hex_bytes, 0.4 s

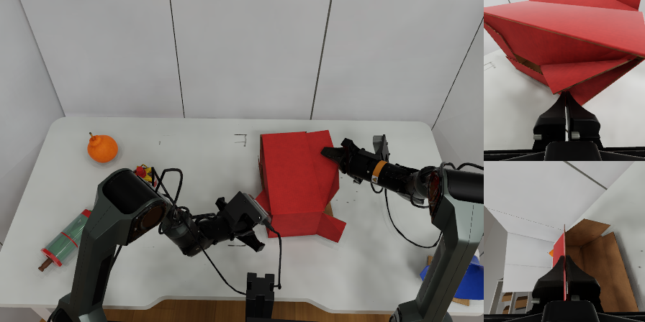R 213 820 668, -72 27 64, 37 93 3, 3. L 44 922 543, 69 51 51, 60 1 -80, 0. Camera 980, 0 79 62, 100 0 0

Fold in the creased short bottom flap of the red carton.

8018007FA800800800FFF7AF7D279488D80379FFFF
